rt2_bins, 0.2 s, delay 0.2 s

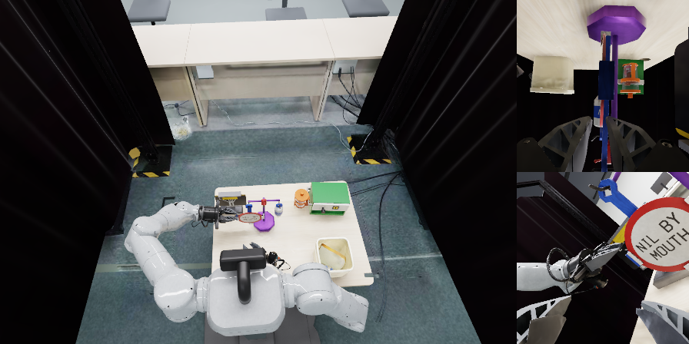R 271 6 149, 78 62 11, 46 -43 -78, 69. L 423 60 178, 0 -97 -26, 100 0 0, 14. Camera -155 -43 1414, 56 -1 -83, -5 -100 -2

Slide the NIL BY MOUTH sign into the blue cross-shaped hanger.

0 128 128 128 128 128 128 30 111 128 137 128 128 127 208
